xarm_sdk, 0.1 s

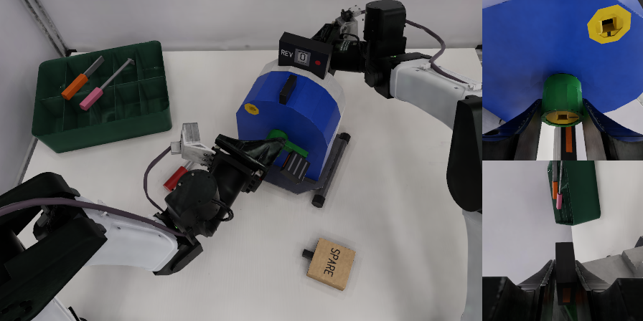R 528 -33 171, 39 89 -26, -10 -24 -97, 19. L 339 -7 159, 89 -45 -3, -9 -25 96, 36. Camera -3 6 703, 50 7 -86, 4 -100 -5
right.set_servo_cartesian([528.1, -32.7, 171.1, -105.0, 0.0, -23.5])
right.set_gripper_position(188)
left.set_servo_cartesian([339.2, -6.8, 158.9, 91.9, -15.4, 62.7])
left.set_gripper_position(360)

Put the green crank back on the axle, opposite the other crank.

right.set_servo_cartesian([528.1, -32.6, 170.9, -105.0, 0.0, -23.6])
right.set_gripper_position(190)
left.set_servo_cartesian([341.0, -7.1, 159.0, 91.8, -15.4, 62.8])
left.set_gripper_position(0)
